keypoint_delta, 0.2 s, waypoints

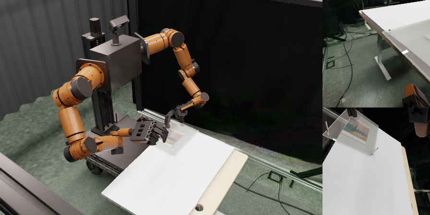R 17 1096 1322, 71 64 29, -45 10 89, 34, tips -94 -77 145, -94 -112 149, -68 -127 146, -37 -90 42, -19 -109 34. L 139 1347 1733, 21 87 -45, -38 -35 -85, 131, tips -95 53 164, -164 190 131, -140 215 130, -37 91 42, -19 109 35. Camera 1351, 0 56 83, 100 0 0

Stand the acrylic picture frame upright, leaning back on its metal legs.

R500500500498500504502499496t500500500i500500500m500500500r500500500l500500500 L498499498503501503499499495t500500500i500500500m500500500r500500501l500500501
